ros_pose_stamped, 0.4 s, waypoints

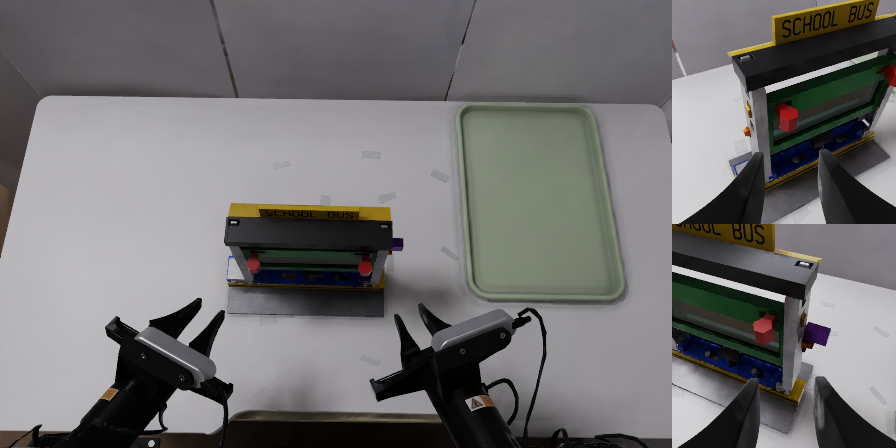R 190 -98 227, 84 34 -43, 39 -92 1, 27. L 186 158 232, 81 -44 -38, -47 -88 2, 27. Camera 32 2 929, 37 0 -93, 2 -100 1
right_pose: {position: {x: 0.1895, y: -0.0976, z: 0.2268}, orientation: {x: -0.828, y: -0.170, z: -0.525, w: 0.099}}
right_gripper: {position: 0.0269}
left_pose: {position: {x: 0.1861, y: 0.1579, z: 0.2318}, orientation: {x: 0.808, y: -0.196, z: 0.537, w: 0.141}}
left_gripper: {position: 0.0274}

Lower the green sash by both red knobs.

right_pose: {position: {x: 0.1821, y: -0.0889, z: 0.2261}, orientation: {x: -0.828, y: -0.185, z: -0.516, w: 0.117}}
right_gripper: {position: 0.0275}
left_pose: {position: {x: 0.1860, y: 0.1626, z: 0.2237}, orientation: {x: 0.815, y: -0.192, z: 0.531, w: 0.134}}
left_gripper: {position: 0.0276}
